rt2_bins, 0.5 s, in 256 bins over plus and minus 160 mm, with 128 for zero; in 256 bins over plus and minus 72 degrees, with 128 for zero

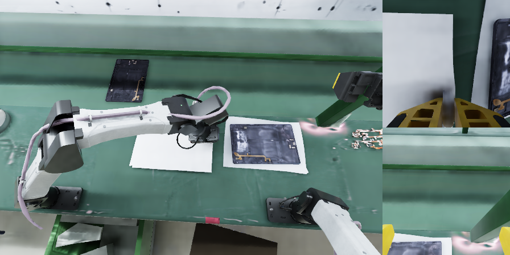R 272 -444 318, 85 -1 -53, 0 -100 2, 94. L 225 -118 45, 14 -38 -91, -3 -92 38, 8. Camera -18 -70 653, 41 3 -91, 5 -100 -1

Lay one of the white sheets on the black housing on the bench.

0 128 128 128 128 128 128 0 128 129 125 129 128 128 255
